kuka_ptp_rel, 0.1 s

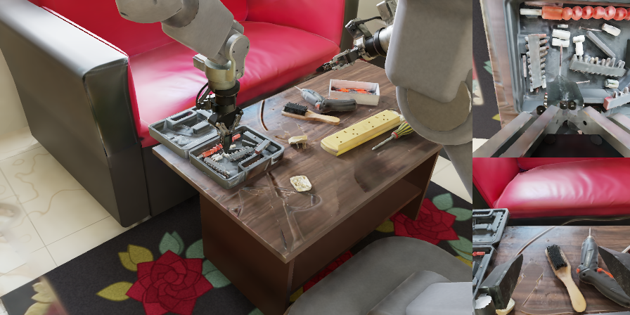R joints -90 68 24 115 19 -27 8, 423 -209 190, 81 13 -58, 16 -99 1, 88. L joints -2 -60 76 -77 -140 23 -53, 426 139 51, 0 0 -100, 9 -100 0, 1. Camera -305 683 705, 63 -50 -59, -62 -79 0

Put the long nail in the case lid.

L: PTP_REL {A1 -0.28, A2 -0.49, A3 0.28, A4 0.64, A5 0.86, A6 1.55, A7 0.78}
L: GRIP(0.0)
